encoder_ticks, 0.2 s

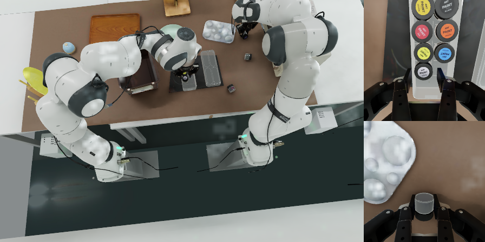R joints 6 20 -9 -114 3 134 -20, 604 -434 21, 0 0 -100, 30 -95 0, 33. L joints -45 12 -14 -119 6 132 -61, 343 -56 57, 1 0 -100, 4 -100 0, 46. Camera -209 7 1086, 28 -2 -96, -10 -99 -1
2116,2271,1942,750,2078,3574,1816,33,1534,2186,1892,696,2112,3550,1354,46

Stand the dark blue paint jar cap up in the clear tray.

2117,2267,1942,748,2077,3571,1818,0,1563,2087,1887,634,2014,3579,1440,57
